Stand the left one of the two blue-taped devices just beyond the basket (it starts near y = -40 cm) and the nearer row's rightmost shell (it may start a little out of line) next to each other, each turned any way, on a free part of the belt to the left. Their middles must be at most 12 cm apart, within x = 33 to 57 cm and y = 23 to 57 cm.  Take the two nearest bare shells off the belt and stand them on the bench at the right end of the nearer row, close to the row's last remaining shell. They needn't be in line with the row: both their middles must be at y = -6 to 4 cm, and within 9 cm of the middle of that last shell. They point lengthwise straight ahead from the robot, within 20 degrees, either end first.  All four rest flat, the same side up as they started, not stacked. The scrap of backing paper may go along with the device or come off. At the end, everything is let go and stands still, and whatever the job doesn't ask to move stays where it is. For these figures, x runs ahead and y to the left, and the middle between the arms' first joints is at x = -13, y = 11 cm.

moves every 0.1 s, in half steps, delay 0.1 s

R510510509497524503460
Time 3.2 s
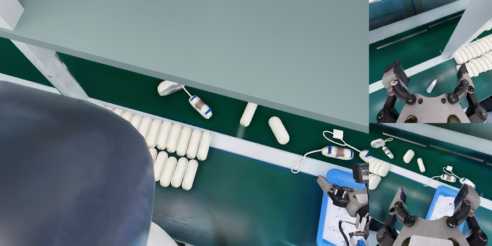C573 R598688277492559581600501509121e547673173 L384682341551557565579500439121e371669227

R519520516496548506460
R512520526498554507460
R511518528498554507461
R509516529498554507473
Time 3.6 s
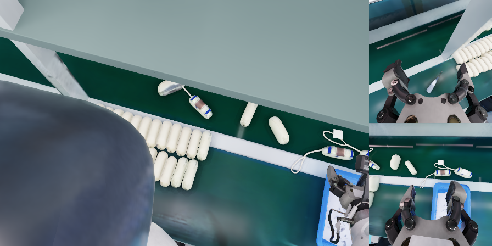C573 R604693279517563576597504475071e539678178 L384682341551557565579500439121e371669227

R509516529498554507487
R509518531496554508500
R508518531496552508500
R508518533498552507500
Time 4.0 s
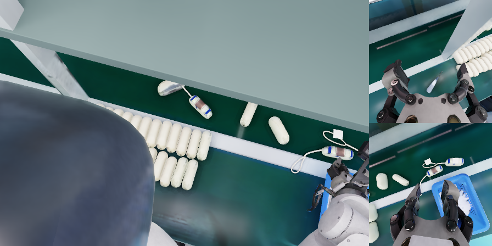C573 R608698282544567560578505438052e530682190 L384682341551557565579500439121e371669227

R511526530496554508500
R512530532495554510500
R510530533497554510500
R513530534497554510500
